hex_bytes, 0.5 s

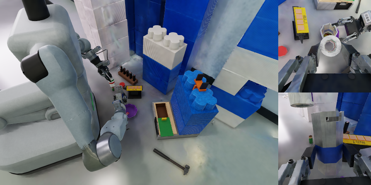R -149 862 665, -9 33 94, 98 -11 13, 52. L -213 749 714, 55 76 -34, -16 -30 -94, 40. Camera 1022, 0 79 62, 100 0 0

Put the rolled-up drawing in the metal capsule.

800800800800800800E2C88880384B8027FE7FDB59
